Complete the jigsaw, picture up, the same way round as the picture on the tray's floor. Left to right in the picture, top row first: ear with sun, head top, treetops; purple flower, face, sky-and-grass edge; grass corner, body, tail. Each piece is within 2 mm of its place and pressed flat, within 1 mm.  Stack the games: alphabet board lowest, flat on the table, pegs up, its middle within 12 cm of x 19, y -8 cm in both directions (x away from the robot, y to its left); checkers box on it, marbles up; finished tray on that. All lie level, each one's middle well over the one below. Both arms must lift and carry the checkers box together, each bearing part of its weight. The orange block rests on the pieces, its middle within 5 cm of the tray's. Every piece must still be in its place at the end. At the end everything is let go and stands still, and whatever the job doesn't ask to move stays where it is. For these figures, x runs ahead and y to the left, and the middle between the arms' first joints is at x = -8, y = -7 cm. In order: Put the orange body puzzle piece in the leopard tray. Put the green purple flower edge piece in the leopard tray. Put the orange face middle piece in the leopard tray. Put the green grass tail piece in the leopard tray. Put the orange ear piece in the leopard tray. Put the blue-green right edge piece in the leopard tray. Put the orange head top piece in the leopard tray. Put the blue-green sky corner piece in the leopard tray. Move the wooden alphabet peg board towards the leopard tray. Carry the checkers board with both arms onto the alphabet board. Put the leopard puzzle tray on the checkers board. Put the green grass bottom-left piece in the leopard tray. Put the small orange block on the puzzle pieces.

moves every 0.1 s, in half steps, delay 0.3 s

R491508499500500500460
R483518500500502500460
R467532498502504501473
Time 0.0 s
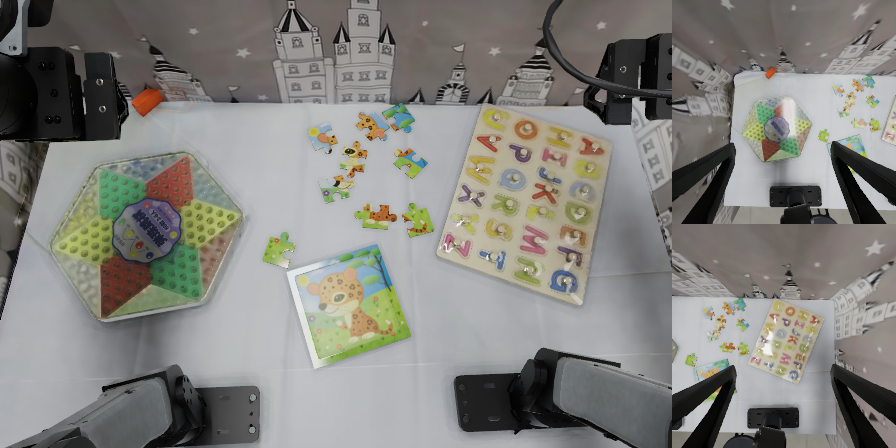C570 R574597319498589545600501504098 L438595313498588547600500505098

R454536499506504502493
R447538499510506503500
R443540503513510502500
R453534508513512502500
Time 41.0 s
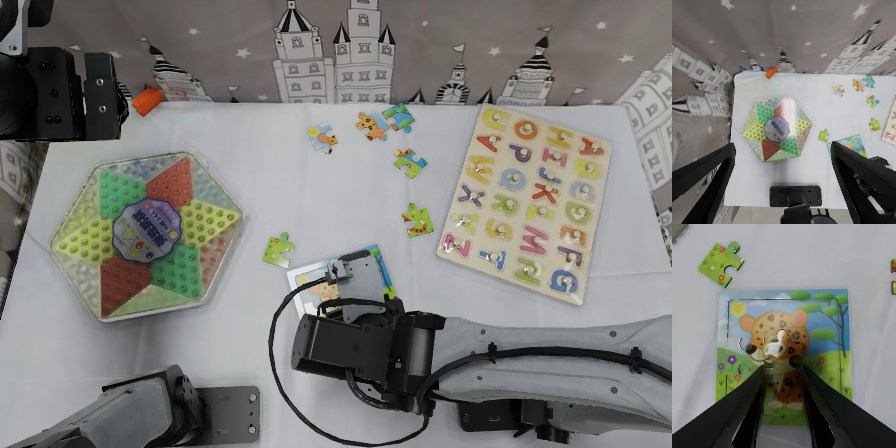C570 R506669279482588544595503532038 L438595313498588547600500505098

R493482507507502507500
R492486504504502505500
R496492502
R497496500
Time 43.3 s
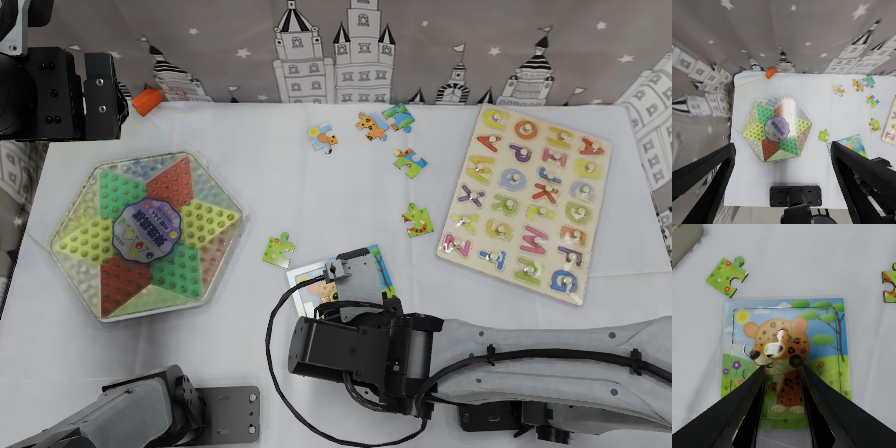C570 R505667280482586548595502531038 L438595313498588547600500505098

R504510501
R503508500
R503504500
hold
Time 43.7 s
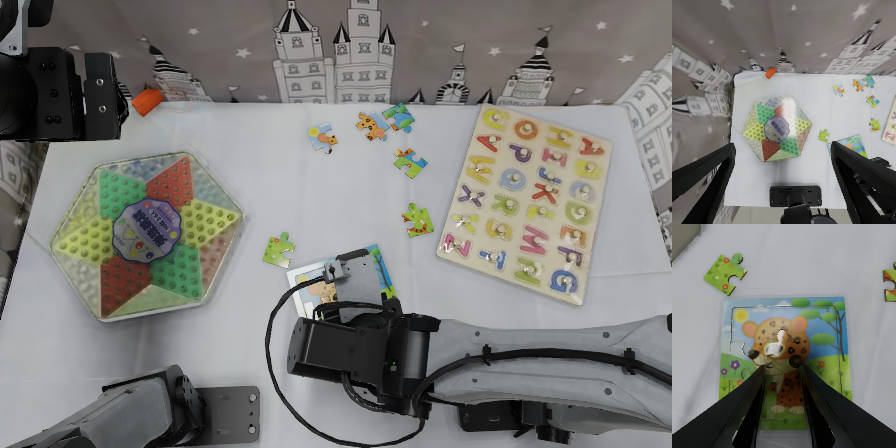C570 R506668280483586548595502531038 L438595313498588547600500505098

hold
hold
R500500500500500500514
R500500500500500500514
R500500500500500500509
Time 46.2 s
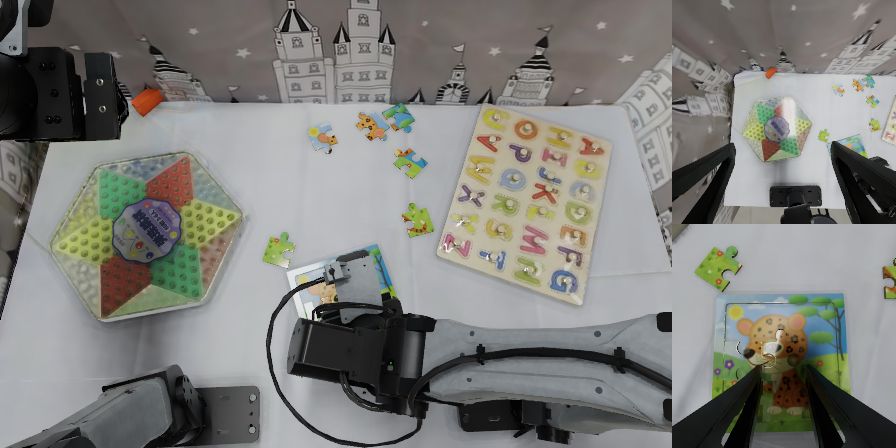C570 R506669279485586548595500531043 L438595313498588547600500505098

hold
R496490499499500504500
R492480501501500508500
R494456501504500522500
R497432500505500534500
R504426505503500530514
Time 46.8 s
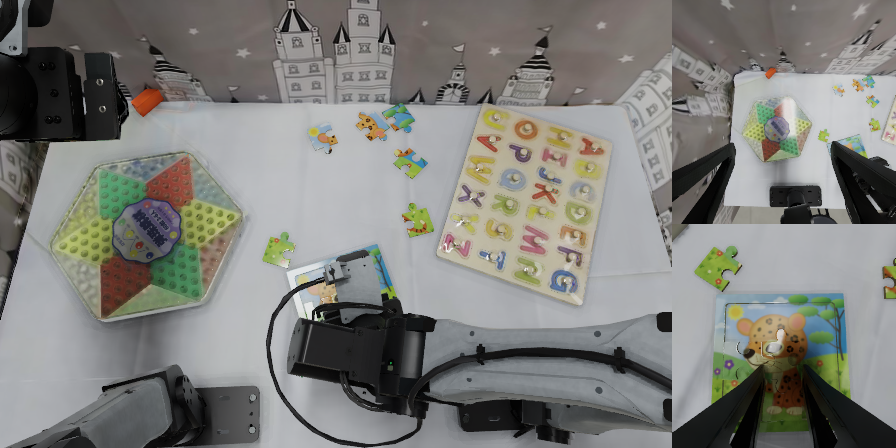C570 R506669279485587548595499531040 L438595313498588547600500505098

R512438511502500514514
R530462534497500498508
R538470550494498491500
R526474539494494495500
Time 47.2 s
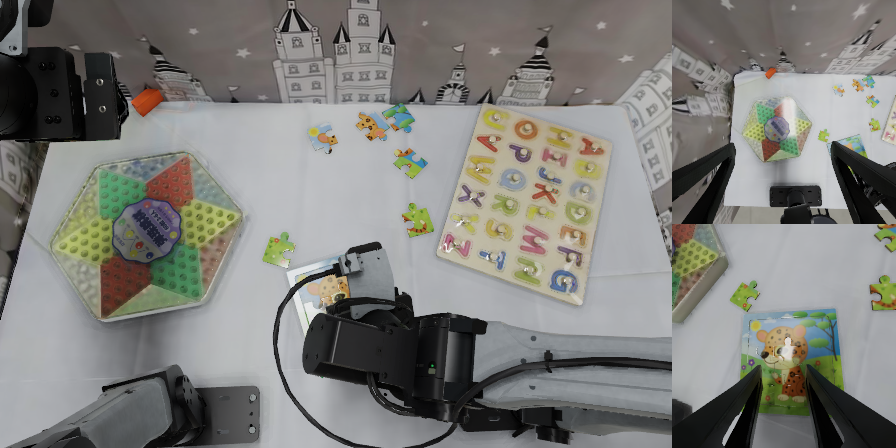C570 R506659280473582550594513530049 L438595313498588547600500505098

R522480538494488495500
R523488544492486494500
R525488555491490496500
R522486558492488497500
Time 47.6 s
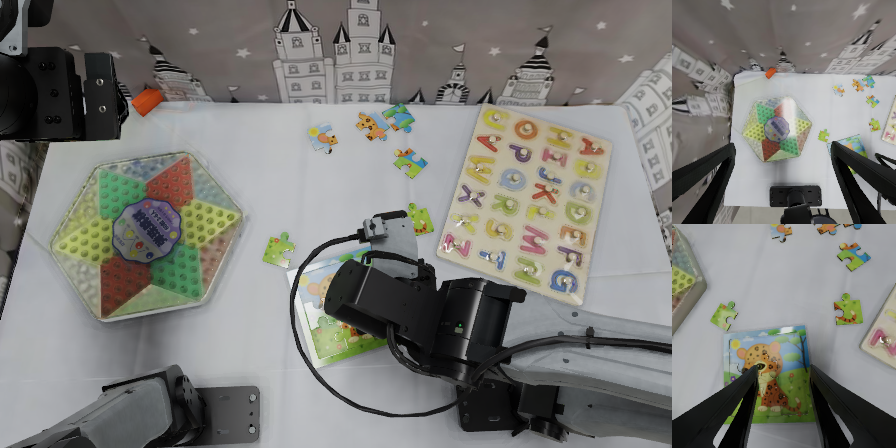C570 R513656289479584550597510524053 L438595313498588547600500505098

R519486558492484497500
R521490560494484495500
R522494562492484494500
R520494564492484494500
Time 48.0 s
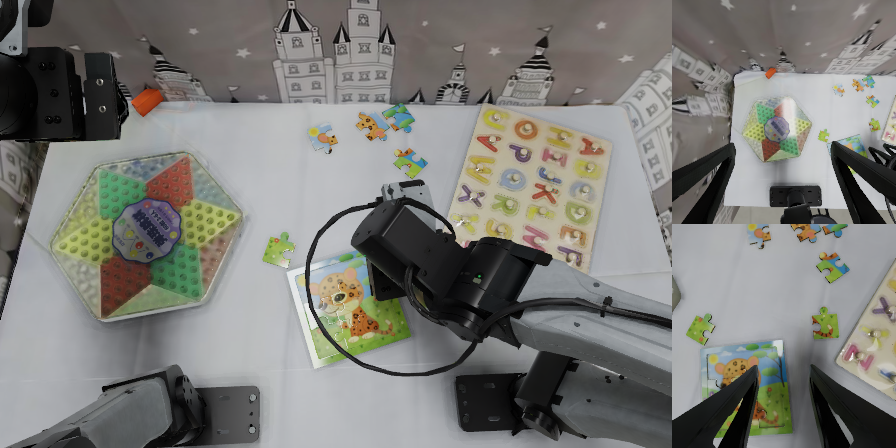C570 R520655298484587546597506522053 L438595313498588547600500505098

R519494563492484497500
R513506557494484498500
R509518546496484499500
R504524540497486500500
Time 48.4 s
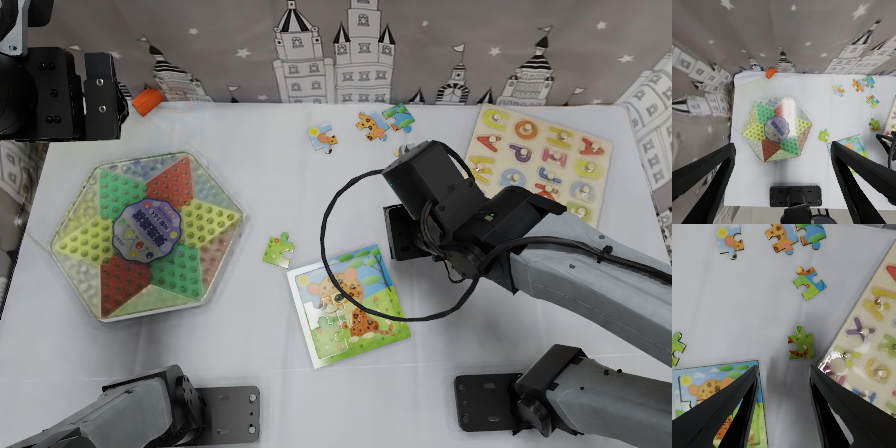C570 R528656309489590541598502521053 L438595313498588547600500505098

R492510531502488504500
R483508527507488507500
R478508524507490510500
R480514520506492509500
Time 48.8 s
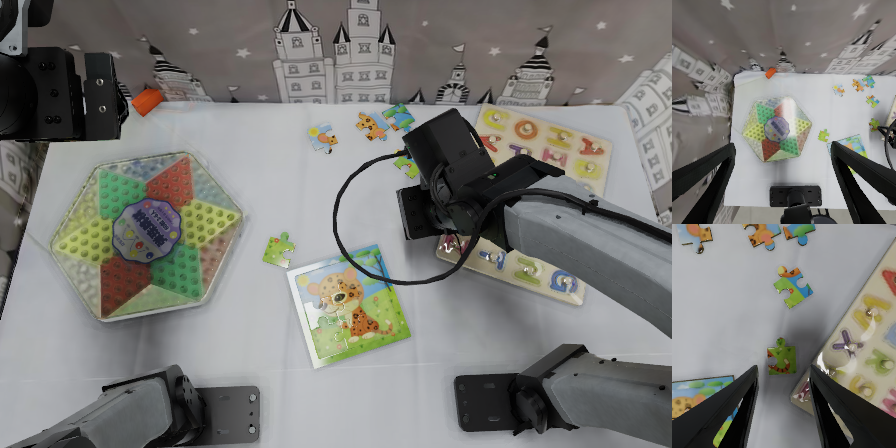C570 R533661315493593535597499522053 L438595313498588547600500505098

R486520512504494508500
R488520506503494507500
R489520505503494507500
R488518506503494507500
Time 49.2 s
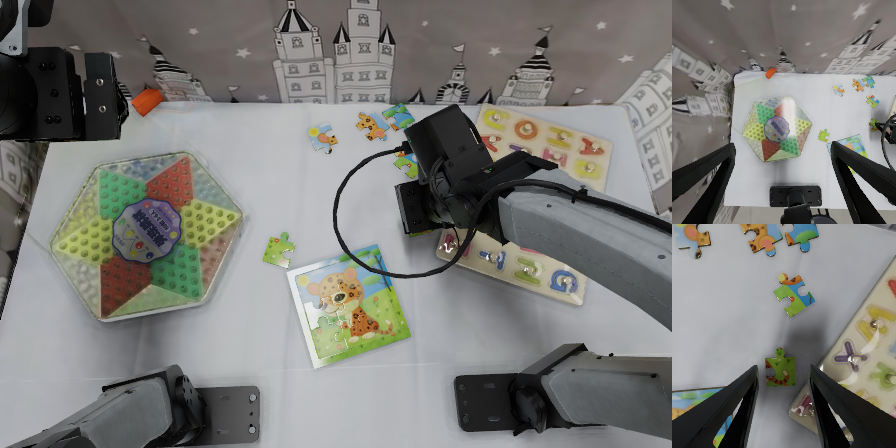C570 R532663318491593537597499524053 L438595313498588547600500505098

R488518503503494507500
R488516503503496507500
R489510502503496507500
R489504502501496506500
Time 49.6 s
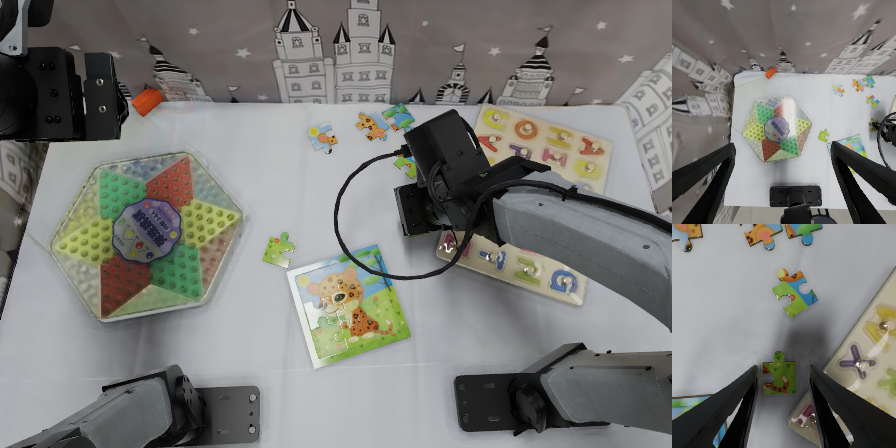C570 R533666318491593537597499525053 L438595313498588547600500505098

R489502502501496506500
R489502502501496506500
R489502502501496506500
R490502500502496504500
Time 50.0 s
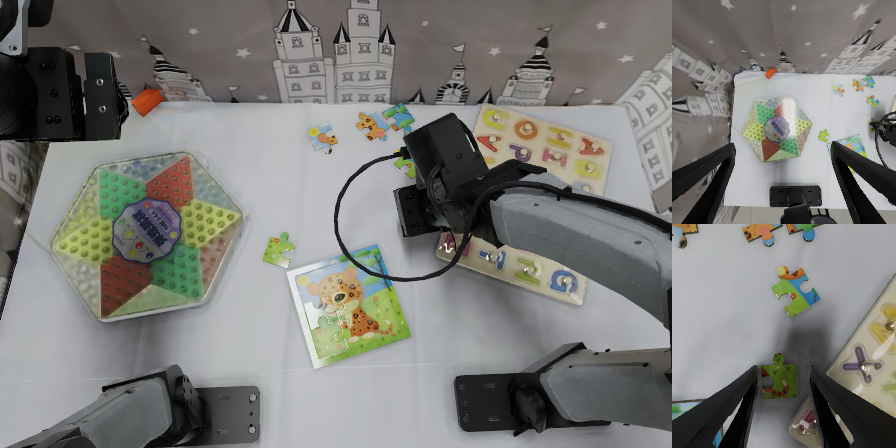C570 R533667319491592537597499525053 L438595313498588547600500505098

R494502498
R497502498
hold
hold
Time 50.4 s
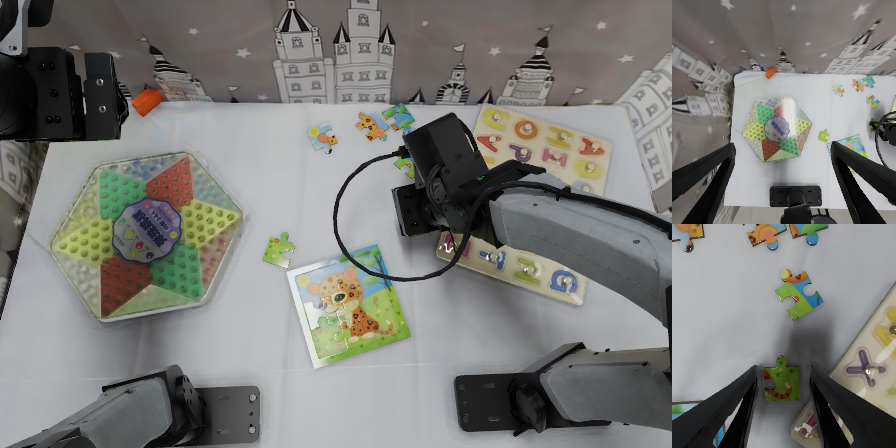C570 R532667319489592538597501526053 L438595313498588547600500505098

hold
hold
R498506496498498499500
R497510493497498498500
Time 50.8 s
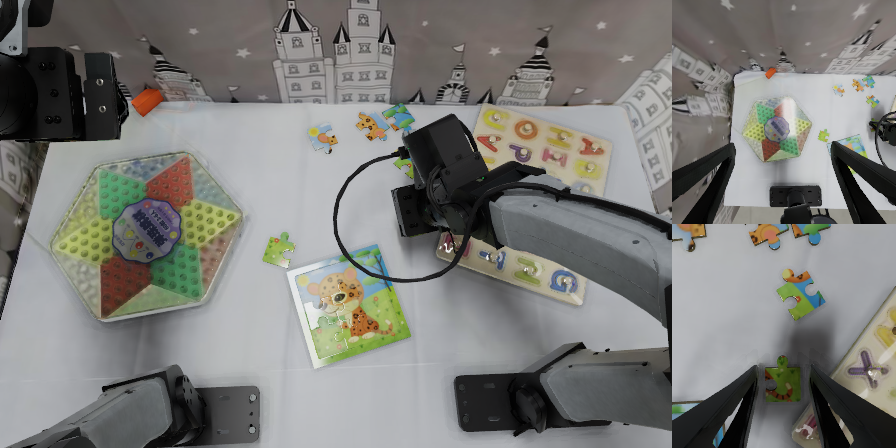C570 R531667319489592538596501526053 L438595313498588547600500505098

R496512495
R499514494495498496500
R499514494
R499512494495498496500
R499512494
R498508496
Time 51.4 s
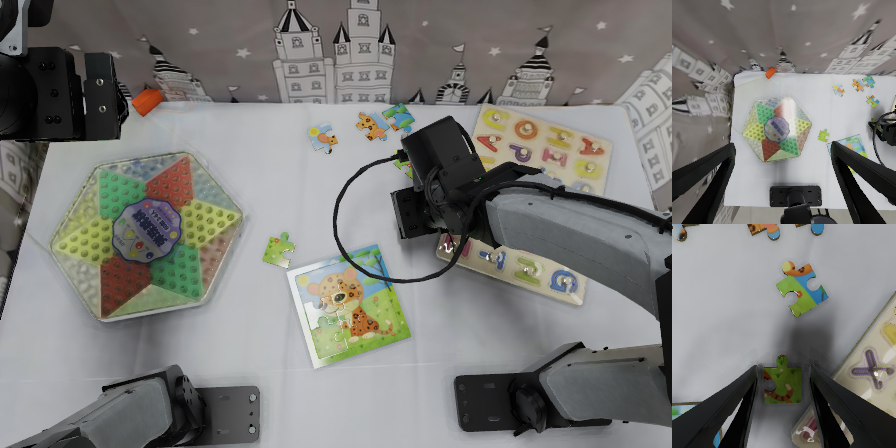C570 R532669318490593536596501527053 L438595313498588547600500505098

R497504498
R497502498
R498502496
R498502496
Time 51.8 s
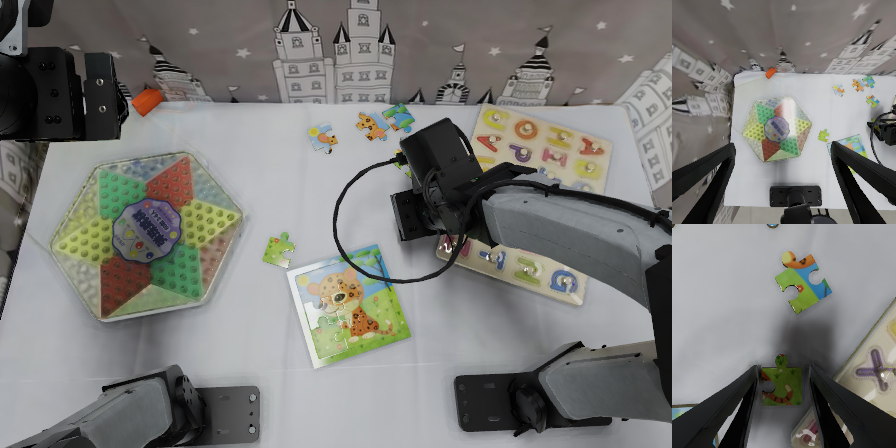C570 R532670318490593535596500527053 L438595313498588547600500505098

hold
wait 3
R501502498497502500482
R501502498497502500482
R501502498497502500490
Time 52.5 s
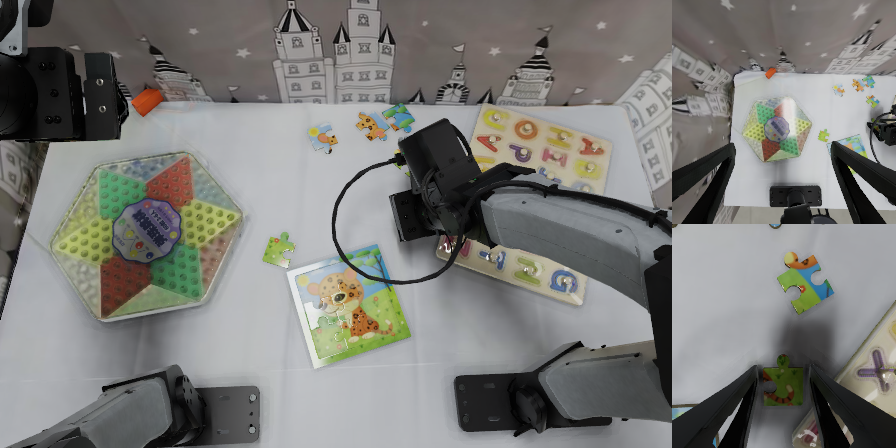C570 R531670318490593535596500527053 L438595313498588547600500505098

hold
hold
hold
R499490502503500502507
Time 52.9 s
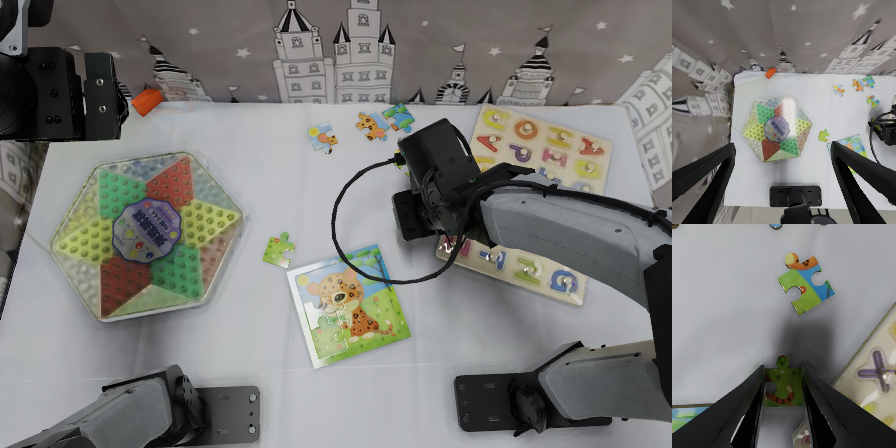C570 R531670318490593535596500528039 L438595313498588547600500505098

R497476508508500503500
R499454504516500509500
R500432500525500513500
R498416496523500512500
R495412496517500510500
R483430473506500505500
R473440451
R475450452503500502500
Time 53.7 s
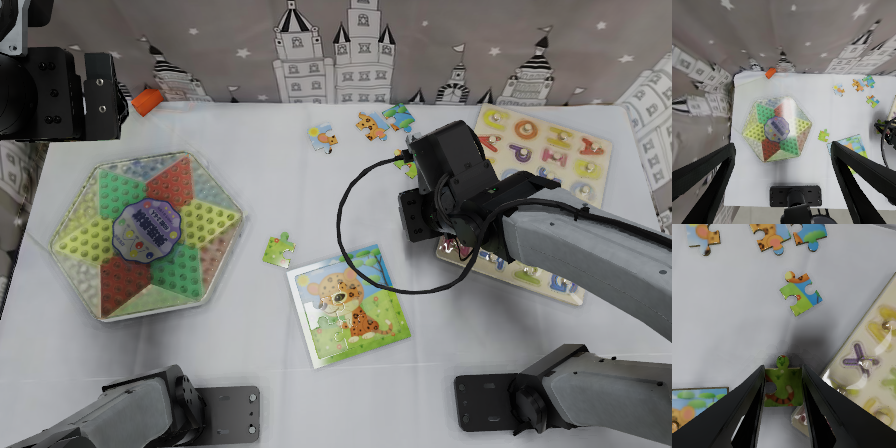C570 R532663317486590541596502528039 L438595313498588547600500505098

R480462449
R481472444503506502500
R474476434503506502500
R487480456503508502500
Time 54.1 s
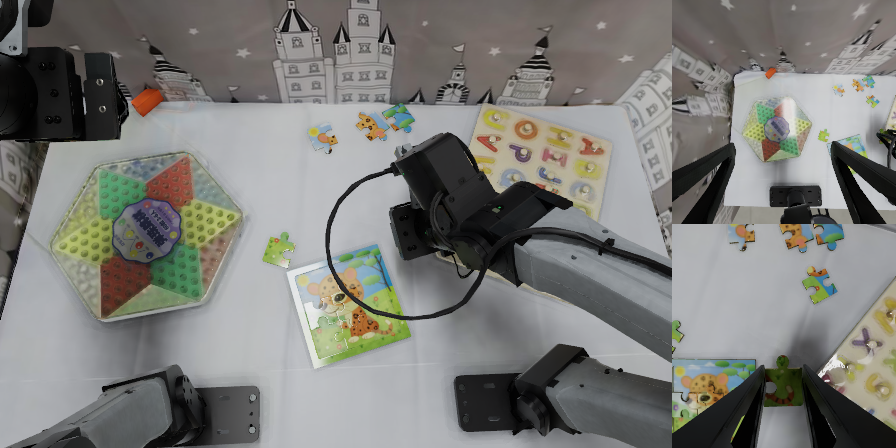C570 R527657308484591538595503532039 L438595313498588547600500505098

R493486455503512500500
R490490449503512500500
R478488432503508502500
R487486456505510504500
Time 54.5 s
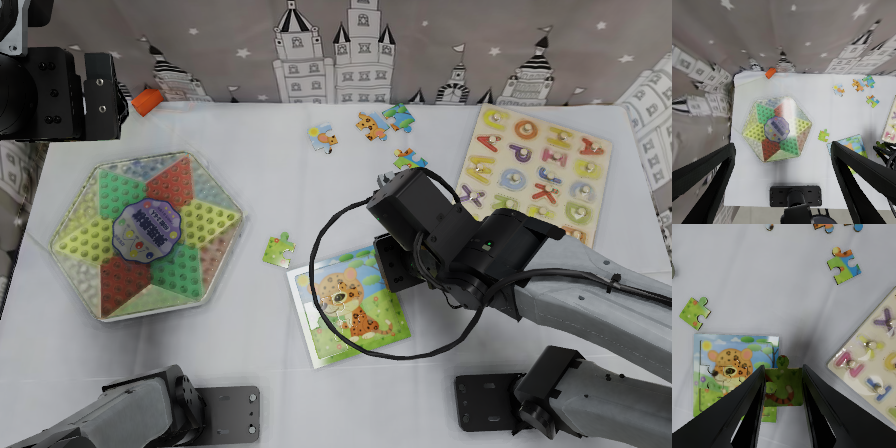C570 R522655297483592536594504535039 L438595313498588547600500505098

R491498461505512504500
R491506464505514504500
R486512458505510504500
R492508474506510502500
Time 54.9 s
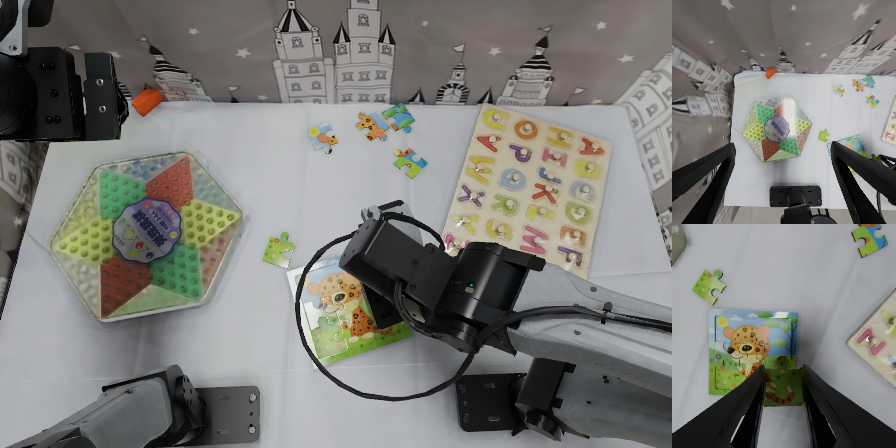C570 R518656287484593533593504536039 L438595313498588547600500505098

R498514496508512503500
R501520508508512503500
R502524511509508504500
R495518514510506507500
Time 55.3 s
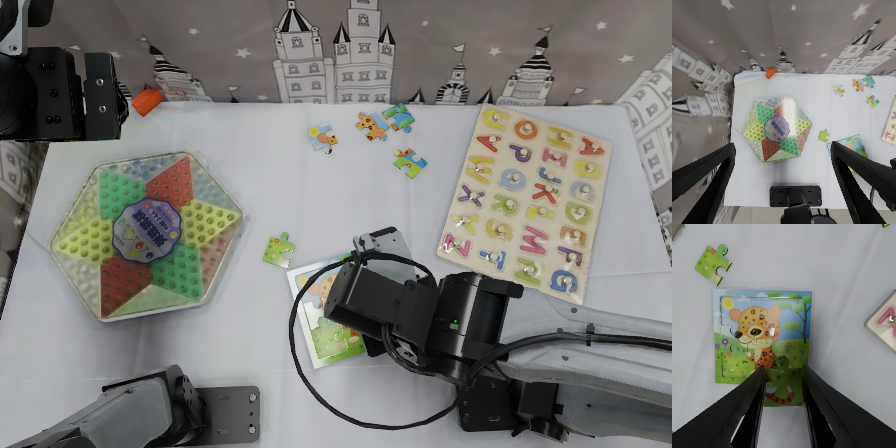C570 R515658279485594531594504535039 L438595313498588547600500505098

R489510515511504508500
R486500517511504508500
R488500516511502508500
R489504515511502508500
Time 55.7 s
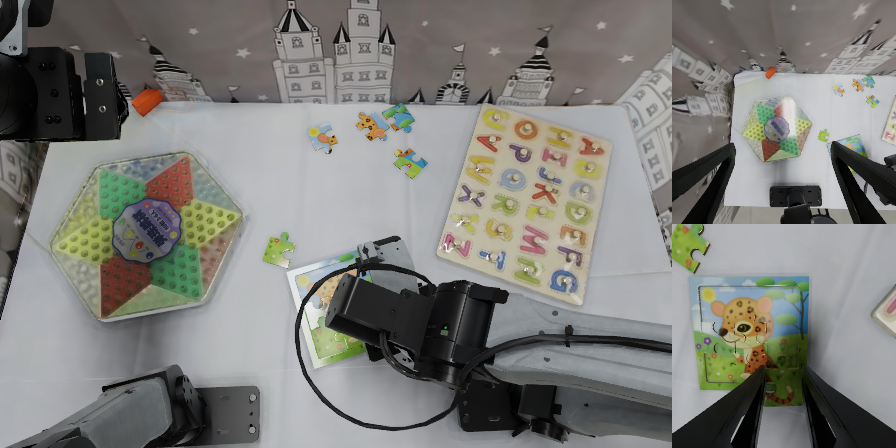C570 R517664278487594531595502532039 L438595313498588547600500505098

R492508514510502507500
R492508514510502507500
R491500516510502507500
R491494516510502507500
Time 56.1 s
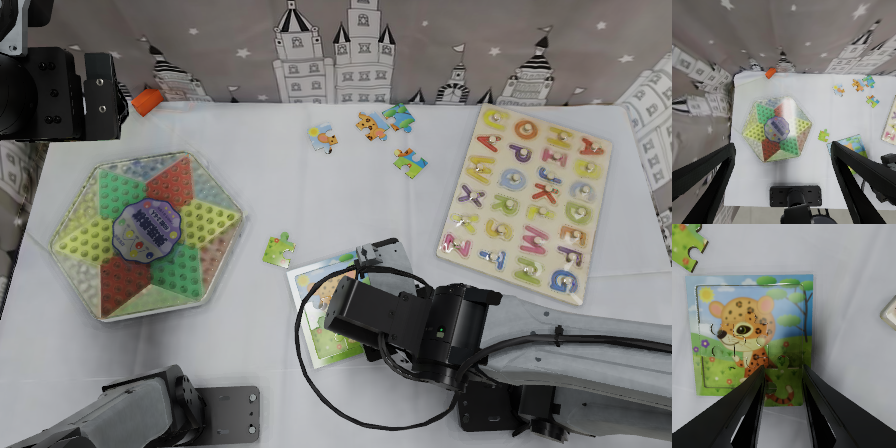C570 R517666278487594531595503532039 L438595313498588547600500505098

R491490516510502507500
R492490514509502504500
R494490515509502504500
R495492514509502504500
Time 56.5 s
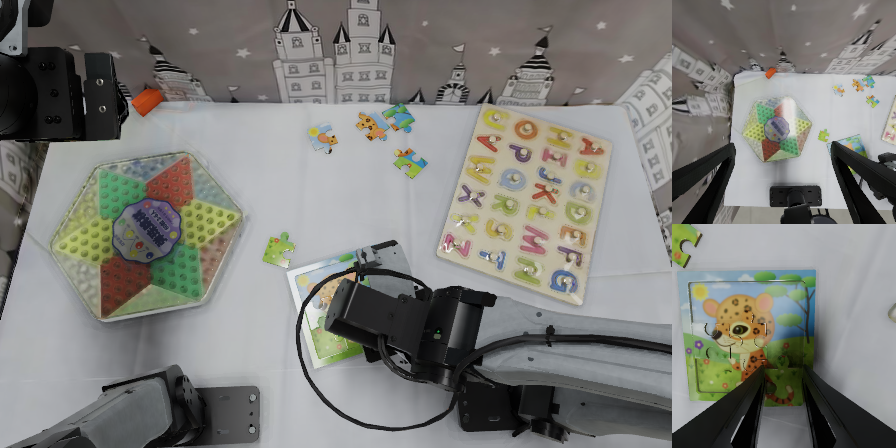C570 R516667278486594532595503532039 L438595313498588547600500505098

R496492509506502505500
R498494506
R499496502
R499496502
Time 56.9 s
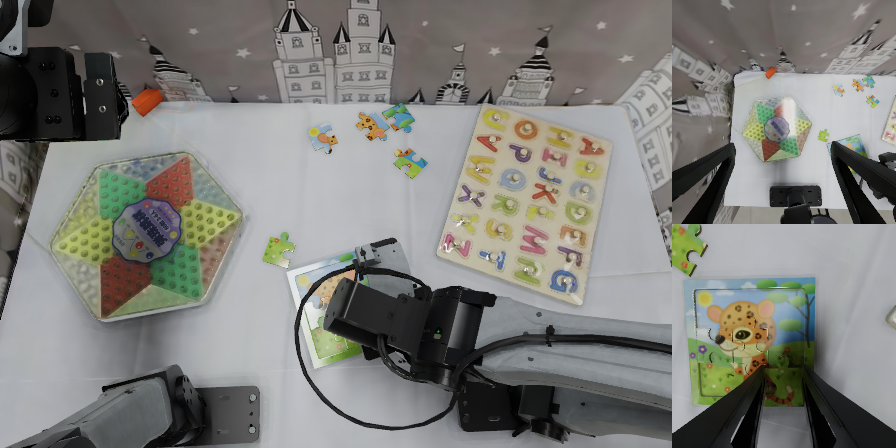C570 R516667279485593534595503532039 L438595313498588547600500505098

hold
hold
hold
R504506498498500496500
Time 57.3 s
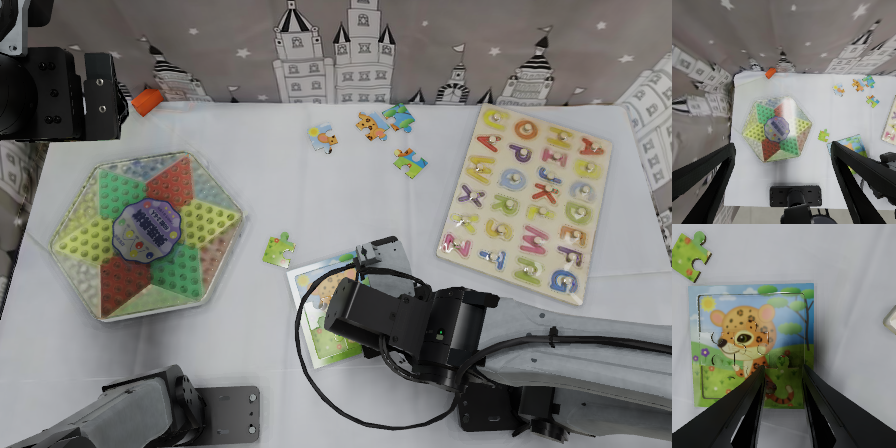C570 R516666280484592536595504531039 L438595313498588547600500505098

R507512497497500493500
R508518496496502492500
R508518496497502490500
R508516496497502493500
R504510498
R504508498
R501506498
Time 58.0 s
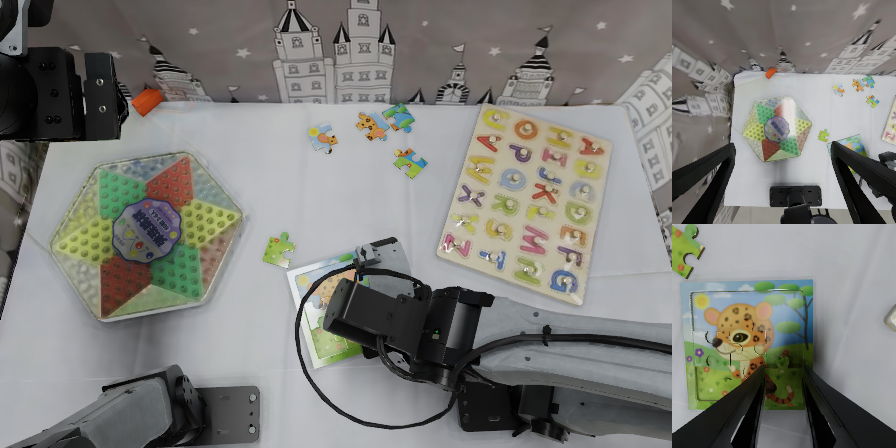C570 R516668280486593535595502531039 L438595313498588547600500505098

R502506497
R502506497
R501504498
hold
hold
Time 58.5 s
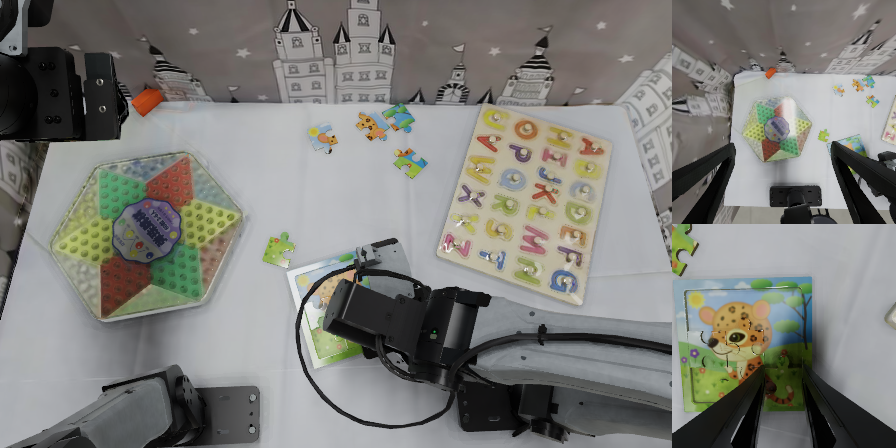C570 R516668280487593535595502530039 L438595313498588547600500505098

hold
hold
R502500501
R503500502
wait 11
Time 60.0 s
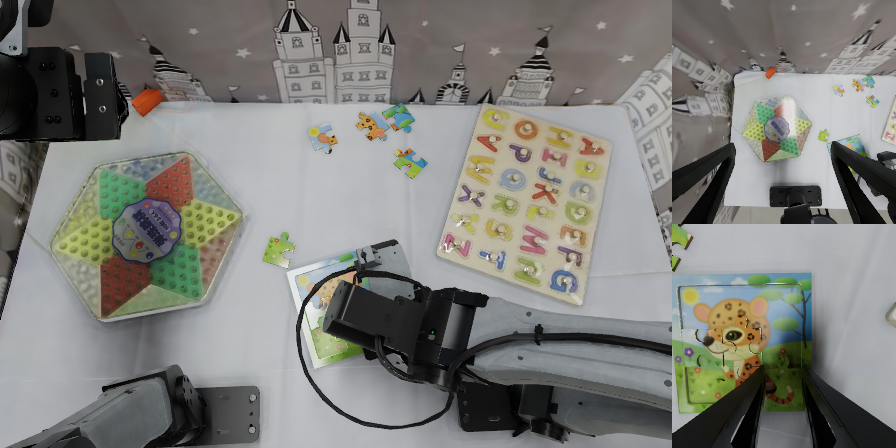C570 R517669279488593535595501531039 L438595313498588547600500505098

hold
hold
hold
hold
R498500499
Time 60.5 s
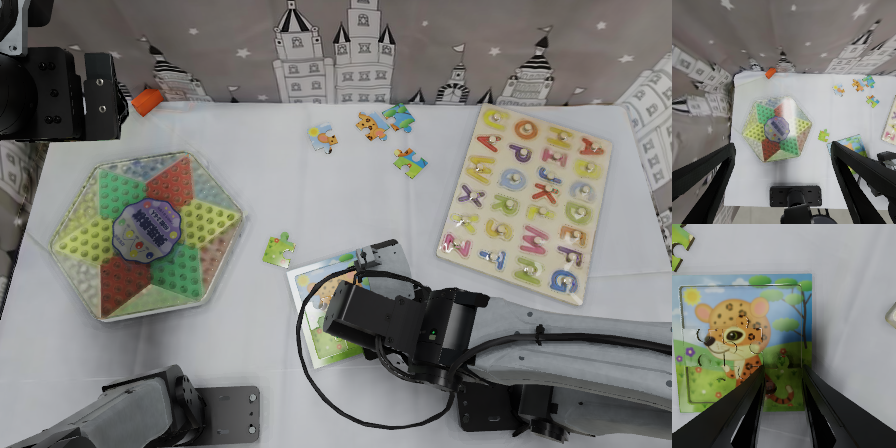C570 R517669280488593535595501531039 L438595313498588547600500505098

R497502498500498497500
R497502498
R497502498
R497502498
R497502498
hold
R497498500
R494498501
R494498501
R497498500
hold
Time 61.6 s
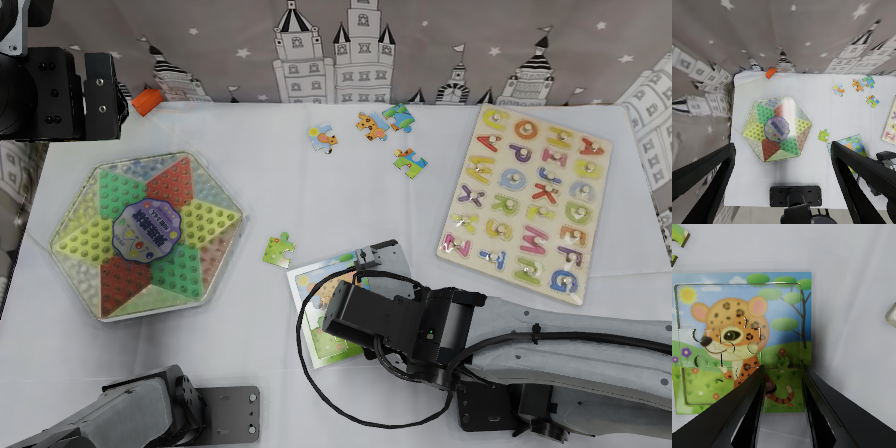C570 R517669280489593534595500531039 L438595313498588547600500505098

hold
hold
R500498500500500500514
R500500500500500500514
R500500500500500500509
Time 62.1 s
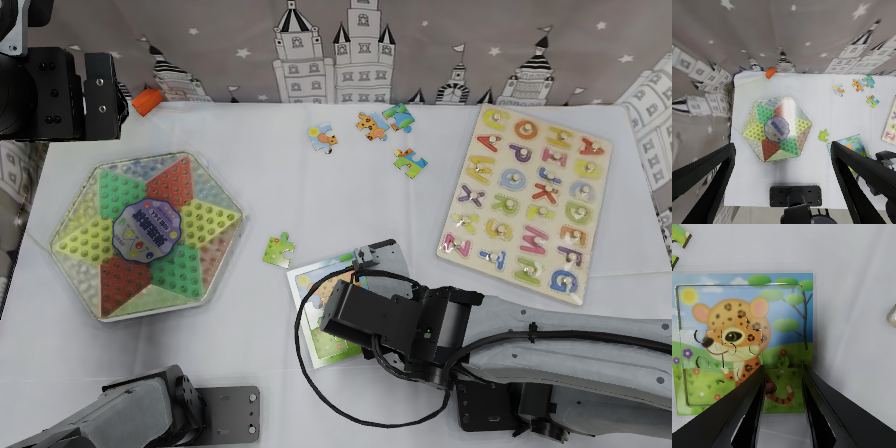C570 R517669280489593534595500531039 L438595313498588547600500505098

hold
hold
hold
R497492500502500504500
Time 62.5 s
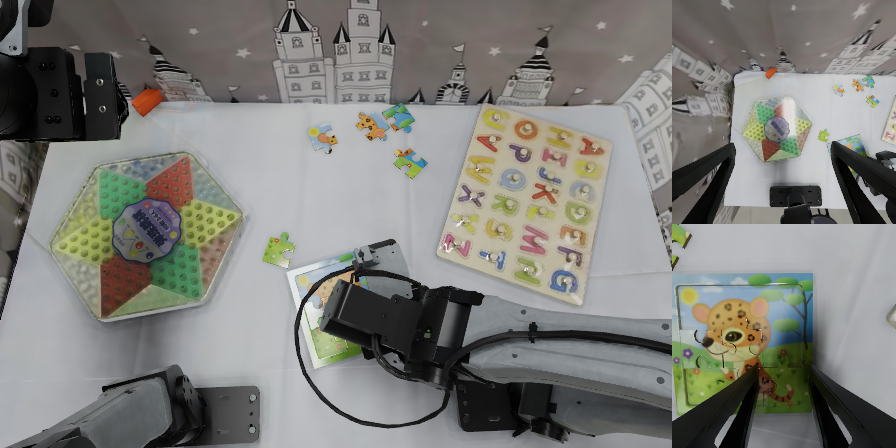C570 R517669280489593534595500531052 L438595313498588547600500505098

R493484503501500508500
R496458502508500523500
R500436500512500538500
R504432508509502531500
R511448513505502514500
R504474540501500496500
R492480563500500493500
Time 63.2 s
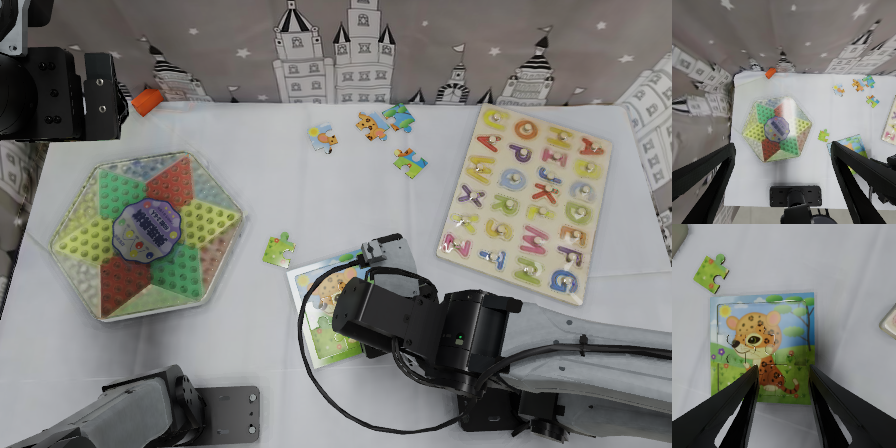C570 R514661280475589539594513532052 L438595313498588547600500505098

R487486555
R478492558501494498500
R470496565503492500500
R464496580503494502500
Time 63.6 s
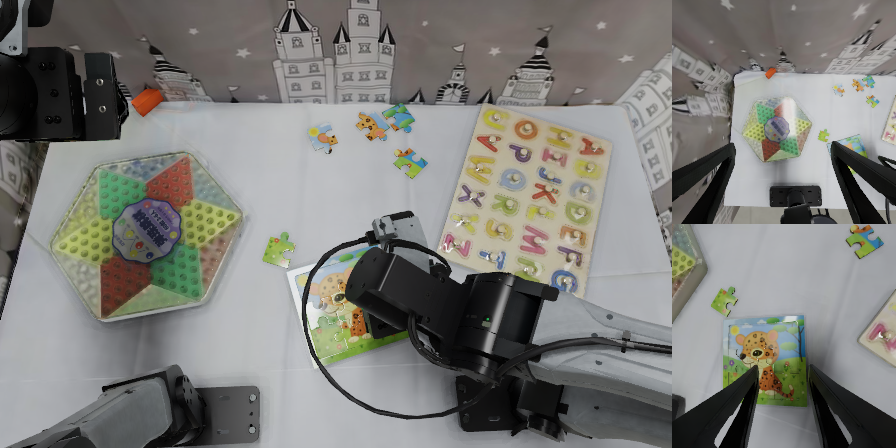C570 R515655287476588542595512529052 L438595313498588547600500505098

R458492586505492504500
R456490589505490506500
R456490589506490505500
R457492590506492505500
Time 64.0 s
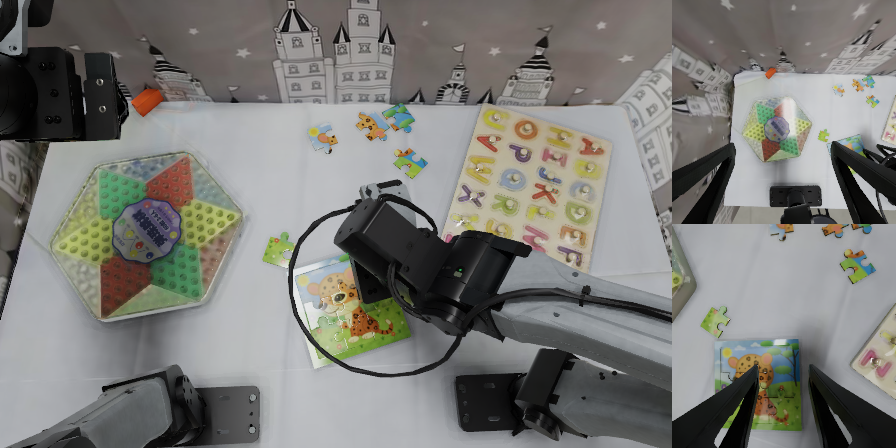C570 R513655297480589542595507530052 L438595313498588547600500505098

R457494590506492505500
R462494591506492505500
R463494592506492505500
R463494592506494505500
